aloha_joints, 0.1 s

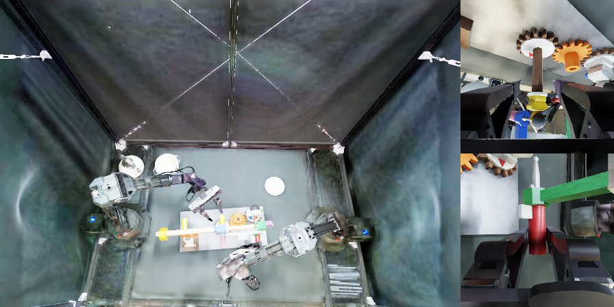R joints 22 42 -22 -15 124 -87, -87 -125 100, 51 -67 -54, 4 -61 79, 19. L joints 27 8 27 -55 57 -73, 31 57 111, -54 -46 -70, 66 -76 -1, 43. Camera -232 12 1256, 45 -1 -90, 1 -100 2
[0.466, 0.145, 0.465, -0.965, 0.988, -1.282, 0.71, 0.377, 0.732, -0.391, -0.267, 2.172, -1.521, 0.32]

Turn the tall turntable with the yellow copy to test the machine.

[0.466, 0.148, 0.465, -0.951, 0.984, -1.288, 0.72, 0.376, 0.732, -0.370, -0.269, 2.172, -1.534, 0.00]
